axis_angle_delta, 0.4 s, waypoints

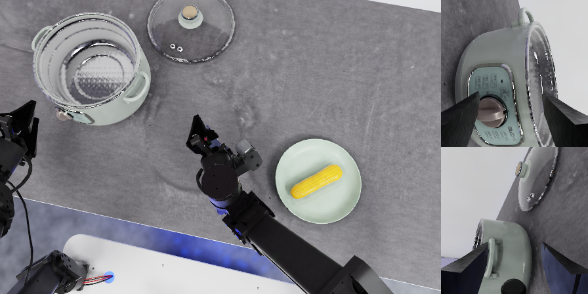R 362 87 127, 84 49 -24, -6 -36 -93, 51. L 311 441 135, 94 0 -33, 32 -28 91, 59. Camera 141 3 806, 26 5 -96, 20 -98 0

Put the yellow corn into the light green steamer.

right position: -3.3 -9.8 0.1; rotation: -0.89 0.35 0.28 16.9; gripper: 5.2
left position: -2.6 -14.0 -0.1; rotation: 0.44 0.39 -0.81 27.7; gripper: 6.0
